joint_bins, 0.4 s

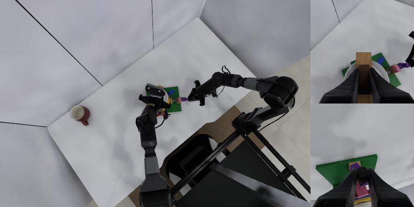R joints 10 100 -43 53 37 91, 281 -156 77, 12 51 -85, -83 52 20, 17. L joints -32 104 -82 -31 34 47, 392 -1 225, 38 -59 -71, -84 -55 0, 16. Camera 240 140 1022, 15 -12 -98, -63 -78 0

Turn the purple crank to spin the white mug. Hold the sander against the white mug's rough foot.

128 128 128 128 128 128 22 128 128 129 127 128 129 0
